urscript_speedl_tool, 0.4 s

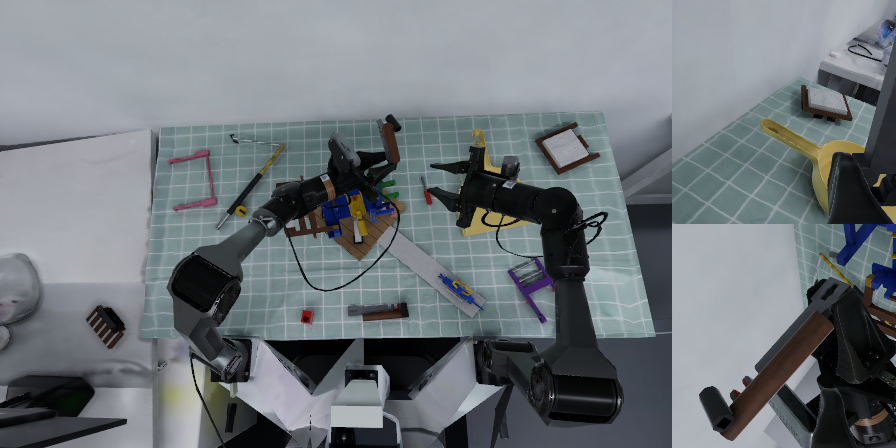R 144 738 318, -70 52 50, -10 61 -78, 40. L 57 815 394, 89 15 44, 46 -18 -87, 25. Camera 1062, -6 95 30, 100 6 0

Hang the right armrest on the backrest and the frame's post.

speedl(in_tool([0.019, -0.025, 0.000, 0.07, -0.08, 0.52]), a=5) # right
rq_move(150) # right
speedl(in_tool([-0.011, 0.013, 0.064, -0.30, 0.09, 0.28]), a=5) # left
rq_move(255) # left
